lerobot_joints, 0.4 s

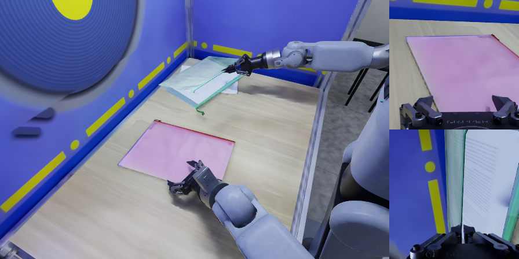R joints -72 42 22 90 146 -11 14, 582 -375 110, 88 27 -39, -42 9 -90, 4. L joints 77 -58 -6 -103 -43 20 -13, 501 122 18, 80 -32 -51, -26 -95 20, 88. Camera 213 483 685, 36 -60 -72, -86 -51 -1
{"right_j1.pos": -71.7, "right_j2.pos": 42.0, "right_j3.pos": 22.1, "right_j4.pos": 89.7, "right_j5.pos": 145.9, "right_j6.pos": -11.4, "right_j7.pos": 13.5, "right_grip.pos": 4, "left_j1.pos": 77.3, "left_j2.pos": -58.1, "left_j3.pos": -6.1, "left_j4.pos": -103.2, "left_j5.pos": -42.6, "left_j6.pos": 19.7, "left_j7.pos": -13.4, "left_grip.pos": 87}

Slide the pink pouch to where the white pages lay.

{"right_j1.pos": -71.7, "right_j2.pos": 42.0, "right_j3.pos": 22.1, "right_j4.pos": 89.7, "right_j5.pos": 145.9, "right_j6.pos": -11.4, "right_j7.pos": 13.5, "right_grip.pos": 0, "left_j1.pos": 77.6, "left_j2.pos": -58.4, "left_j3.pos": -5.7, "left_j4.pos": -103.5, "left_j5.pos": -42.4, "left_j6.pos": 19.8, "left_j7.pos": -13.7, "left_grip.pos": 87}
